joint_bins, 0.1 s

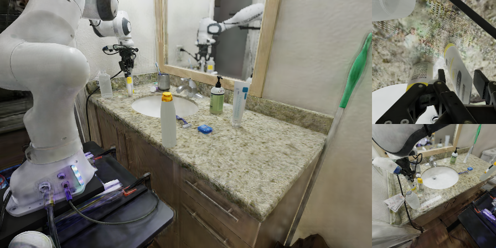R joints 37 44 11 -69 -10 112 107, 539 524 117, 0 -1 -100, 87 50 -1, 43. Camera -85 -583 379, 65 62 -44, 70 -72 2

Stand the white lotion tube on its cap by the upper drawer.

128 128 128 128 128 128 128 115
